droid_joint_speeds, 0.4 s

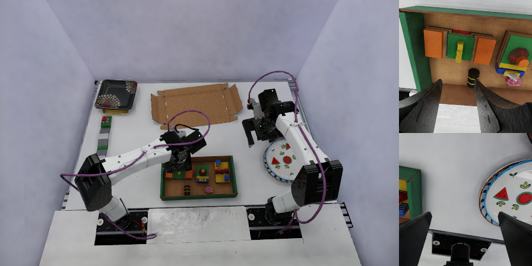R joints 8 85 75 -66 -2 -5, 273 -263 153, 24 6 -97, 23 -97 -1, 88. L joints -57 93 74 -65 -17 -60, 178 73 107, 29 8 -95, 9 -99 -5, 43. Camera -158 4 953, 51 -2 -86, -3 -100 1

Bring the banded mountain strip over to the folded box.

[0.00, 0.00, 0.00, 0.00, 0.00, 0.00, 0.05, 0.42, -0.21, -0.19, 0.05, 0.12, 0.40, 0.53]
